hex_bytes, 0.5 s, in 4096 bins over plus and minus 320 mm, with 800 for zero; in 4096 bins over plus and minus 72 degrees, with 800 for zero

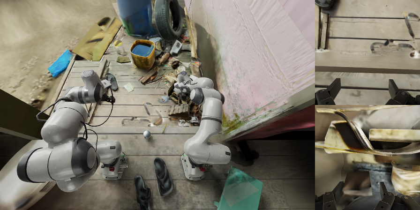R 292 1311 793, 16 99 -6, -78 16 60, 70. L -380 928 480, -1 100 0, 100 1 1, 88. Camera 1167, 0 89 45, 100 0 0

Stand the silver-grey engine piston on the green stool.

8097F750A800800800331800800800800800800002
